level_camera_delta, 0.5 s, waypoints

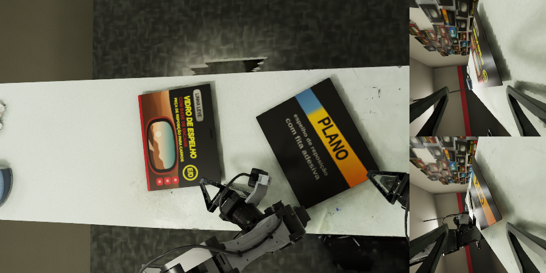R -26 1257 -45, -86 27 43, 23 96 -14, 98. L -386 1256 -68, -76 28 59, 22 96 -18, 98. Camera 1321, -31 95 4, 95 31 0

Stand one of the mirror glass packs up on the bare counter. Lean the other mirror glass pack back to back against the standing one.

R484503515501501498500 L477505518500499499500
